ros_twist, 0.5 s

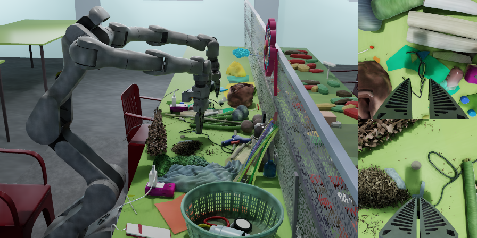R 457 191 48, 0 0 -100, 30 96 0, 3. L 509 666 94, 2 24 -97, -97 -21 -7, 44. Camera 546 -1769 827, -9 93 -34, 100 10 0

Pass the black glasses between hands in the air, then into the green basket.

right_twist: {linear: {x: 0.027, y: -0.151, z: 0.135}, angular: {x: -0.05, y: -0.14, z: -0.60}}
right_gripper: {position: 0.000}
left_twist: {linear: {x: -0.006, y: -0.013, z: -0.106}, angular: {x: 0.00, y: 0.00, z: 0.00}}
left_gripper: {position: 0.044}
